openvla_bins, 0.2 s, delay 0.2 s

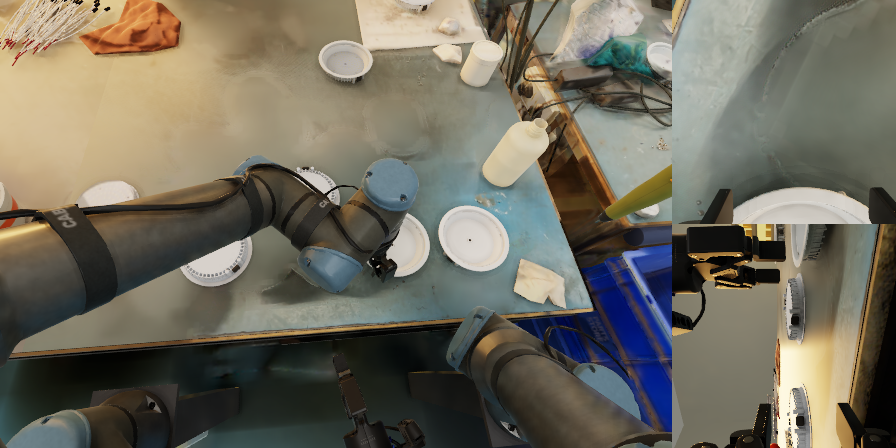R 7 265 616, -35 -82 46, -1 50 87, 46. L 63 72 711, -6 41 91, -51 -79 33, 87. Camera 731, 5 -42 -91

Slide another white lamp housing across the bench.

128 128 128 128 128 128 135 101 109 132 129 115 100 254
